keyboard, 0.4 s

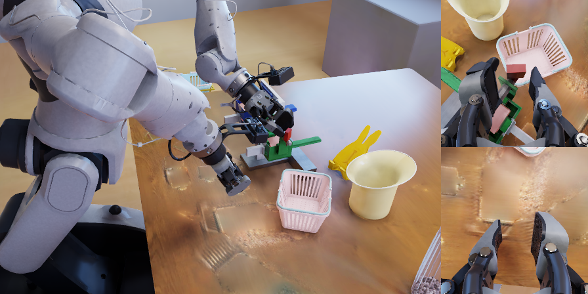R 43 661 770, 47 86 17, 34 0 -94, 34. L 165 616 931, 70 49 -51, -57 -5 -82, 32. Camera 822, 0 59 81, 100 0 0

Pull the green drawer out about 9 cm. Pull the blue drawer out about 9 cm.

R> x1 L> a16 r19 w12
